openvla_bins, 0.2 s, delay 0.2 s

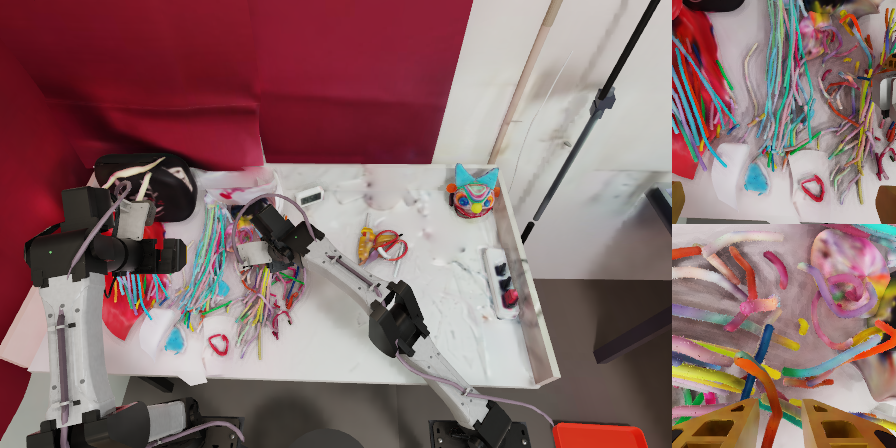R -168 73 1033, -39 15 91, -23 -97 6, 20. L -357 61 782, 4 9 100, 100 -2 -4, 94. Camera 981, -2 -56 -83

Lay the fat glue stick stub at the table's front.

138 121 119 125 128 136 55 128 128 128 128 128 128 255
